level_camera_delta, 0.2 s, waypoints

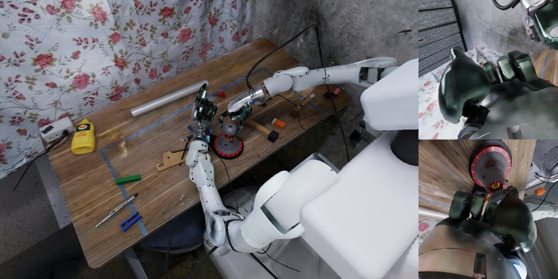R 94 872 692, -26 71 -66, 93 1 -36, 57, tips 37 -124 246, 39 -197 247, 37 -138 147, 59 -137 142, 72 -143 123. L -12 725 777, 40 -83 38, 1 42 91, 75, tips -42 130 233, -40 219 230, -9 153 138, 12 156 132, 27 165 118. Camera 1002, 0 81 59, 100 0 0

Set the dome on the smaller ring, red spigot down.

R498514500500500498456t500500500i500500500 L499500500500501500502t500500500i500499500r500500500
